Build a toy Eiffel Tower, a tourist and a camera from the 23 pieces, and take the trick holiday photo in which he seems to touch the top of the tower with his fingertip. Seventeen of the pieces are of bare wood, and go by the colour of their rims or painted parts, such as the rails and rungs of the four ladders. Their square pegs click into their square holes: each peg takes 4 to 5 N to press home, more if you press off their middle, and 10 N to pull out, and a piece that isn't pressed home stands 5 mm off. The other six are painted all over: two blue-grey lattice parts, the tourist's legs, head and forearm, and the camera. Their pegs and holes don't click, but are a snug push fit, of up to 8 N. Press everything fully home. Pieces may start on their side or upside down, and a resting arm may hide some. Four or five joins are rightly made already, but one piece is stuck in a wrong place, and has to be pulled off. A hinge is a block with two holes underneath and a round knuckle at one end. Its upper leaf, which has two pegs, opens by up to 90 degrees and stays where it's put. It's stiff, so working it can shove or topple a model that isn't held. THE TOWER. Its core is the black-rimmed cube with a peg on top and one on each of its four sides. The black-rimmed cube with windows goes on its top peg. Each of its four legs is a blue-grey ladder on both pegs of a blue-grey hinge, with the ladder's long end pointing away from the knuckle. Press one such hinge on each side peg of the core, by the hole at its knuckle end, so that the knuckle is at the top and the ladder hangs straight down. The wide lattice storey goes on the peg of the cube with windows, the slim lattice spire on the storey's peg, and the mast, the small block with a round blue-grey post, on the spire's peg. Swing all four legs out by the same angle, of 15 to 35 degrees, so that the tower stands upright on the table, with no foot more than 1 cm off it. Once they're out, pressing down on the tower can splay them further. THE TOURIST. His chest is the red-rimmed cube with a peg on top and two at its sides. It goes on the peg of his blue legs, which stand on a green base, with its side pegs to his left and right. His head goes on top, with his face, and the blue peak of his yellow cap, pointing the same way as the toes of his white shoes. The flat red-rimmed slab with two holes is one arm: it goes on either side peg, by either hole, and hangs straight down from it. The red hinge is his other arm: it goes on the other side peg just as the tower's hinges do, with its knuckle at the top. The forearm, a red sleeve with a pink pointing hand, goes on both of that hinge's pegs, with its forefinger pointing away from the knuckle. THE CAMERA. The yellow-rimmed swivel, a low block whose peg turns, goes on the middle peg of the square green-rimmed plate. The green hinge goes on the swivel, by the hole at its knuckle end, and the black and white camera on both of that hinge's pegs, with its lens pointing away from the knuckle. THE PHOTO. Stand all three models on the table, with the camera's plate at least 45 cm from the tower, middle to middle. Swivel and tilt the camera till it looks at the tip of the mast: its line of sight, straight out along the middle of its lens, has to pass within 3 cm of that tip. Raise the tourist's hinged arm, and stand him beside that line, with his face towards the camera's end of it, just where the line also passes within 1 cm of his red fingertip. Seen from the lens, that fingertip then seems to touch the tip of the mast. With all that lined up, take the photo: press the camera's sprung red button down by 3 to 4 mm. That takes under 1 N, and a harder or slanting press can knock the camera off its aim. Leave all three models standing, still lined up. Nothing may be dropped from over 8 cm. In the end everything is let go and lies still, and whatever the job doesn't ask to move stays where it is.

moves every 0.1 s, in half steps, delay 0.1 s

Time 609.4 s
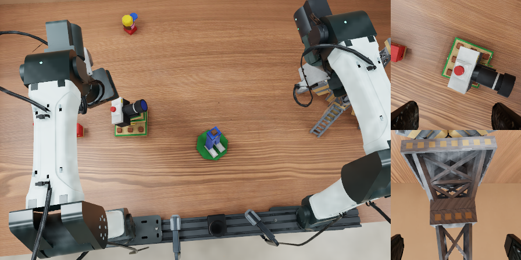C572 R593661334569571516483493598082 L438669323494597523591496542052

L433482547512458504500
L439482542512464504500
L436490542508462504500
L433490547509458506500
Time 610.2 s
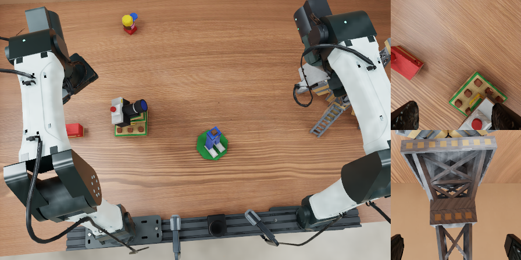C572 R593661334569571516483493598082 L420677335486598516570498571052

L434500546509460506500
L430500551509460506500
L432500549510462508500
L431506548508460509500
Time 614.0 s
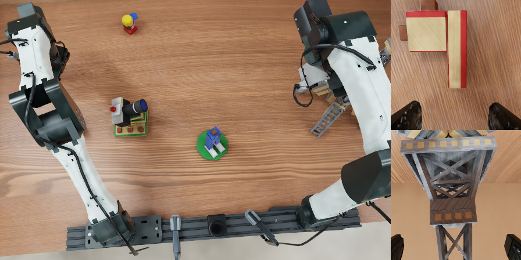C572 R593661334569571516483493598082 L392710359477597503521502598047

L485494503504496502500
L481494504505494504500
L476492504505492504500
L480494502505494504500
L482494503505494504500
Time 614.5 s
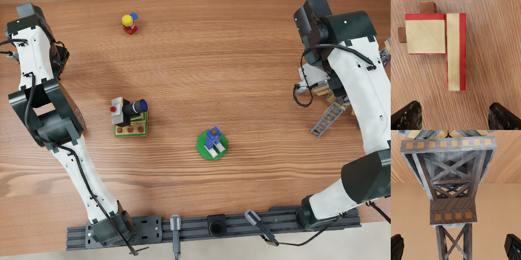C572 R593661334569571516483493598082 L391710359477597503520502598047

L483490504505494504500
L485488503504494502500
L485488503504494502500
L485488503505494504500
L485486503505494504500
L485486503505494504500
L485486503505494504500
L485486503505494504500
L485486503505494504500
L485486503505494504500
L486486505504496502500
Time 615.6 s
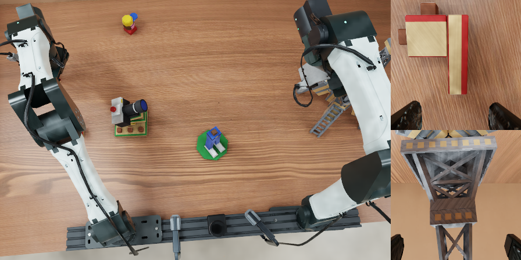C572 R593661334569571516483493598082 L390711359476597503519501598047

L488486504
L492488506
L495488506
L496488508
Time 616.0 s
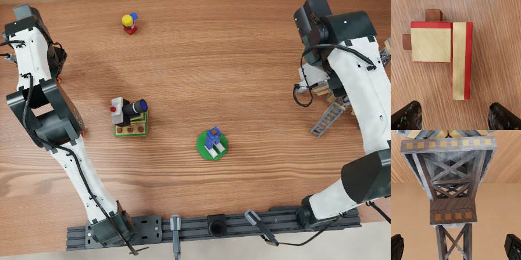C572 R593661334569571516483493598082 L389711359476597503518501598047

L496488508
L496488508
L497490507
L497490507
L496492505
L496492505
L498492504
L498494504
L498494504
L498494504
L498494504
L498494504
L498494504
L498494504
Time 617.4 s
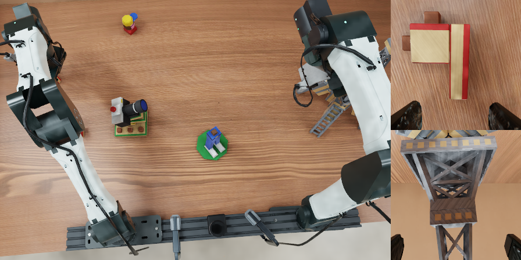C572 R593661334569571516483493598082 L389710359476597504518500598047

L499496503
L498498501
hold
hold
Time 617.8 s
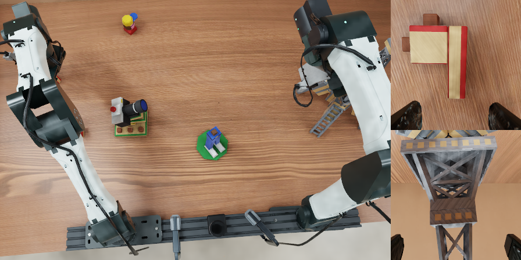C572 R593661334569571516483493598082 L389709360476597505518500598047

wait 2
L497520495497500499500
L496534491494500499500
L496534491
L496540488
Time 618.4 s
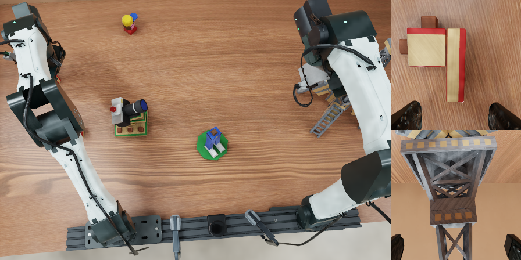C572 R593661334569571516483493598082 L388711360475597505518500598047

L495542489
L496542488494502499500
L498540487494502499500
L499536488494502499500
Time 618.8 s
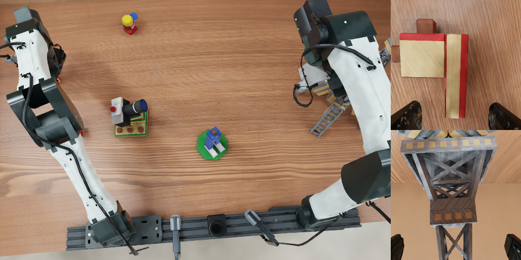C572 R593661334569571516483493598082 L387715360475597505517500599047

L499534488494502499500
L498528494
L497522499497502499500
L498516501
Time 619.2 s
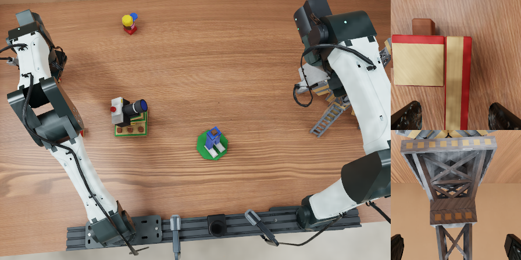C572 R593661334569571516483493598082 L387718360475597503517501599047

L497504502
L498498504
L498498504
L497498502
L497498502
L498498504
L498498504
L498498504
L497498502
L497498502
hold
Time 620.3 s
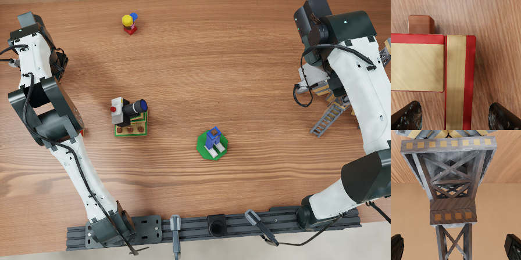C572 R593661334569571516483493598082 L387719360475597503517501599047

hold
hold
hold
hold
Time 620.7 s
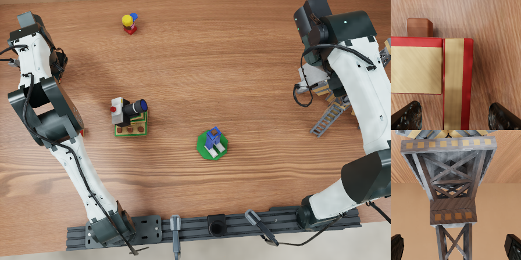C572 R593661334569571516483493598082 L386719360475597504517501599047

L502498499500502500460
L502500499500500500460
L503500498500500500477
L503500498500500500486
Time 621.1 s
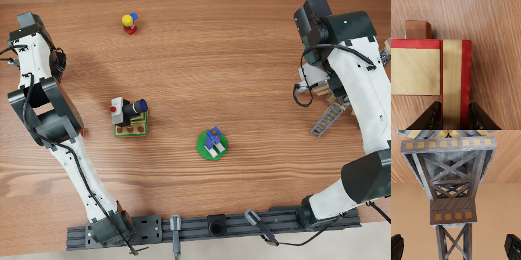C572 R593661334569571516483493598082 L386719361475597504518500598015

L504500495499500498486
L504500495499500498486
L504500495
L504500495
L504500495
L504500495
L504500495
L504500495
L504500495
L504500495
L504500495
L504500495
L504500495
L504500495
L504500495
R490498502502498506500 L498472501501500502490
R479496505504498509500 L493446505504500502490
R462496509508494519500 L501420509506504501490
R449494514513492525500 L506400523513508501490
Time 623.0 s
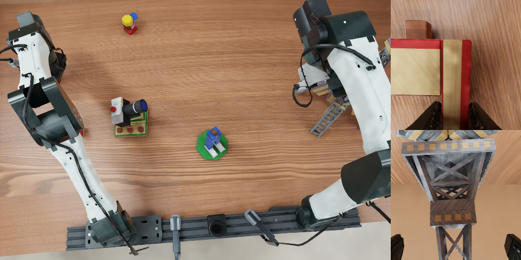C572 R590662334566573518482493598082 L386715359476597502518503598015

R433498515517488535500 L526426521508522497490
R420498519521486541500 L545452515504536495490
R414496516522482546500 L555460513503546493490
R412498510520480547500 L560460509502550492490
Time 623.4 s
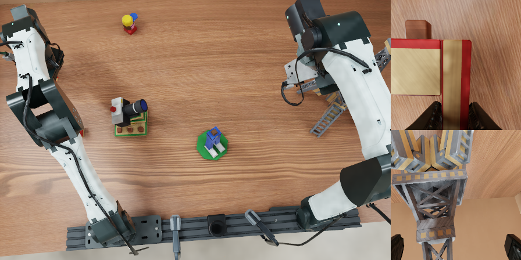C572 R581663338553580528478481596082 L389712358478598502529505596015

R410504507517476546494 L562458513504552492490
R409514505513472547494 L562456513506554491490
R409516505512470545495 L564456512506554491490
R407516503511468544500 L564456512506556491490
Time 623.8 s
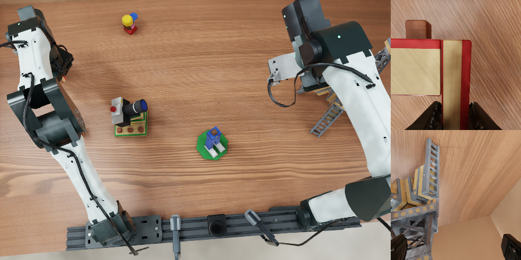C572 R568664342530585543474464589076 L396710358483599504552505586015

R406516502511466541500 L565458513506556491490
R406516502513464540500 L567458512506556491490
R407516499513462540495 L566460510508556490490
R408514498513462540495 L566460510508556490490
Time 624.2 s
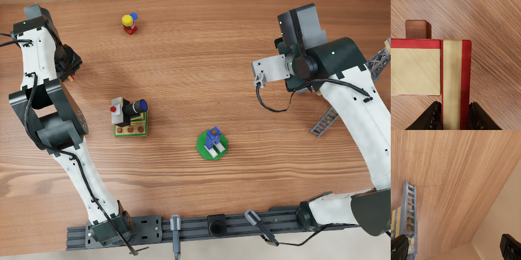C572 R555667345507583555469449581073 L403709357489599506572504569015

R408514498513460537500 L566458510509556492490
R408514498514458534500 L567458509510556490490
R409516495514458534500 L569458508510556490490
R409516495516456533500 L567458509510556490490
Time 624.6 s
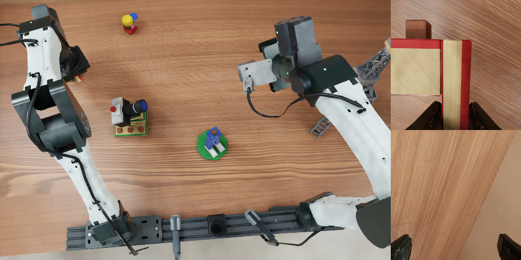C572 R542670348483576563466435568070 L410707357495600508587501549015

R409514492516456530494 L567460509510556490490
R411514491516454530494 L568462507512556489490
R411514491517454527495 L570462503511556488490
R413516490517454527500 L569460505512556489490
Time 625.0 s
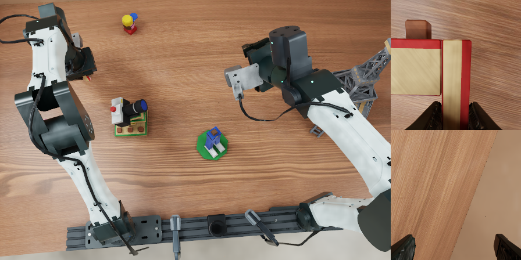C572 R530672351460563567466422552064 L418706356501600509597497525015

R412522488515452526500 L569458505512556489490
R412534488513452523500 L573460503512556489490
R412542488512452521495 L573460500513554486490
R413542487514452520495 L572460499513554486490
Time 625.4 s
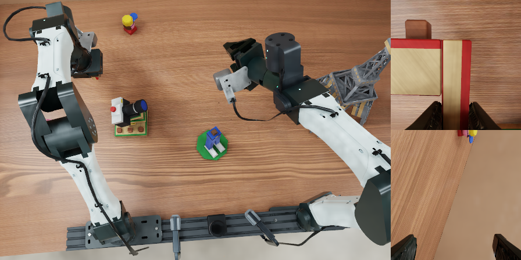C572 R515674354437544564469410531059 L426703356507599510600493496015

R415542486515450519500 L572460499513556486490
R418542484517450517500 L572460499514556488490
R419544481516450516500 L574462498515556487490
R419546478516450516500 L574460498515554487490
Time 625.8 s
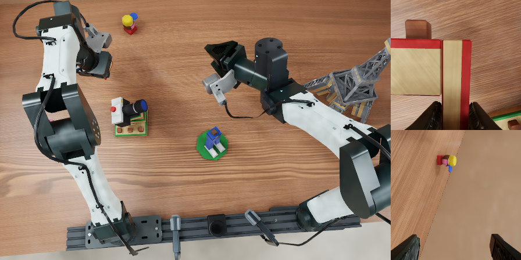C572 R505678357423530556473405514058 L432702356513599510596490474015

R422548479516452513494 L574460498517554486490
R425550479516454513494 L574460498517554486490
R427538490511464509500 L574460498516556484490
R425520501507474507500 L574460498516556484490
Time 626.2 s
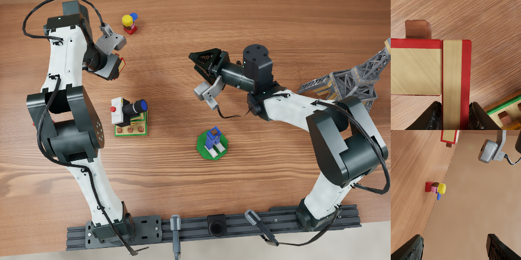C572 R494687356412521543478403502053 L440701355519598510586488450015

R436496506507484507500 L574460498519556485490
R451486507506488505500 L575456499521554485490
R472490505505492504500 L577454498520554484490
R484492501502494503500 L575456496520554484490
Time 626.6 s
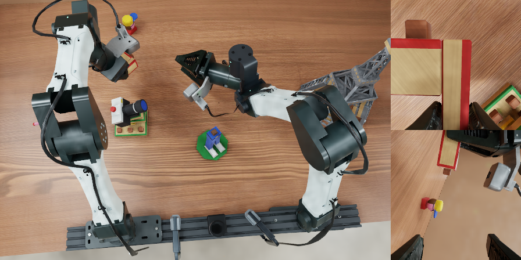C572 R486687358409518538479402498053 L447699354525596509570488429015

R489496498 L575458496520554484490
R489494498 L575456496522554482490
R489494498 L574454495522554482490
R489494498 L573452496522550482490
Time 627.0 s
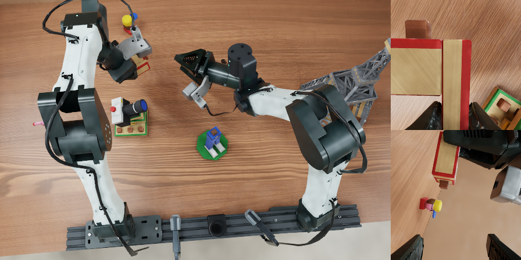C572 R486688358409518538479402498053 L455698354531595507549490414015

R489494498 L559456498520538484490
R489494498 L555454498519534485490
R491496497 L552454498517530483490
R493498497 L552456498516528484490
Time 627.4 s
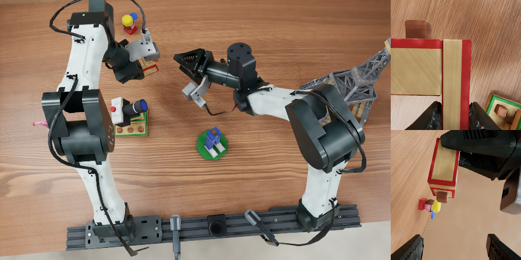C572 R485687358409518537480402497053 L460697353536593506532494406015

R496498498 L550458499514524485490
R497496499 L548458499514524485490
R497496499 L546456500516524484490
R497496499 L544456501514522485490
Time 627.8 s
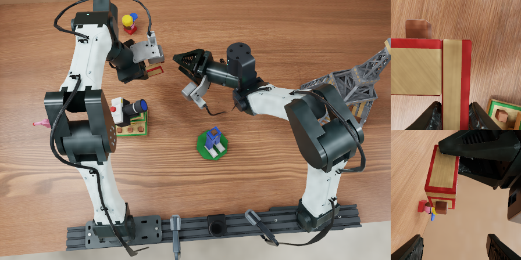C572 R485687358409517537480402497053 L463696353538592505522496403015

L542458500514518485490
L540460502514516488490
L536460502511512488490
L534460503511508488490
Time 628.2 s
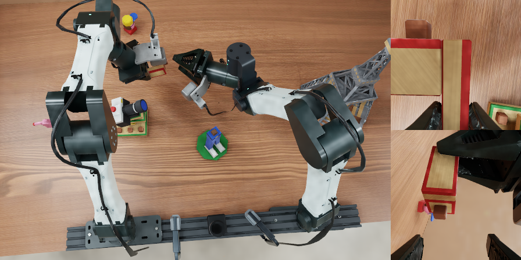C572 R485687358409517537480402497053 L464696352539592504517497402015

L529460504509506489490
L529460504509504489490
L529460504509504489490
L529462504509504489490
L529462504509504489490
L529462504509504489490
L529462504509504489490
L529462504509504489490
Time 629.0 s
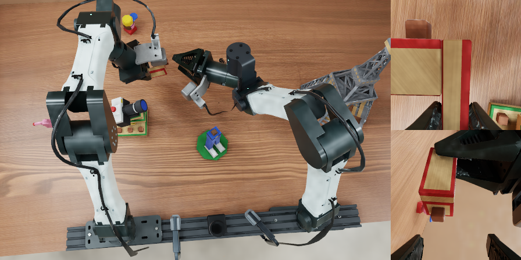C572 R485687358408517536481402497053 L465696352540591504516498401015

L524466503508504490490
L515474504505502494490
L508486504
L504492502
